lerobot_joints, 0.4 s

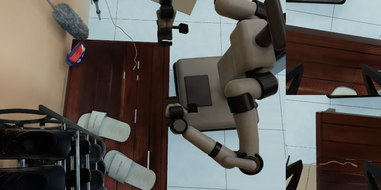R joints -17 82 -15 -142 -20 -47 -87, 354 -191 180, 0 -2 -100, 3 100 -2, 89. L joints -4 74 -7 -141 -23 -51 -91, 349 186 135, -2 -2 -100, -2 100 -2, 89. Torso joints 240. Base. Camera 498 387 1304, -2 -25 -97, -100 7 0
{"right_j1.pos": -17.3, "right_j2.pos": 81.9, "right_j3.pos": -15.0, "right_j4.pos": -141.7, "right_j5.pos": -19.5, "right_j6.pos": -47.0, "right_j7.pos": -86.7, "right_grip.pos": 99, "left_j1.pos": -4.1, "left_j2.pos": 74.3, "left_j3.pos": -6.6, "left_j4.pos": -140.6, "left_j5.pos": -22.5, "left_j6.pos": -50.8, "left_j7.pos": -90.9, "left_grip.pos": 99, "t1.pos": 240.0, "forward.pos": 0.0, "left.pos": 0.0, "turn_left.pos": 0.0}

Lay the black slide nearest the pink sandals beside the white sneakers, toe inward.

{"right_j1.pos": -17.3, "right_j2.pos": 81.9, "right_j3.pos": -15.0, "right_j4.pos": -141.7, "right_j5.pos": -19.5, "right_j6.pos": -47.0, "right_j7.pos": -86.7, "right_grip.pos": 99, "left_j1.pos": -4.0, "left_j2.pos": 74.1, "left_j3.pos": -6.1, "left_j4.pos": -140.5, "left_j5.pos": -23.0, "left_j6.pos": -50.8, "left_j7.pos": -89.6, "left_grip.pos": 99, "t1.pos": 240.0, "forward.pos": 1.0, "left.pos": -1.0, "turn_left.pos": 0.0}
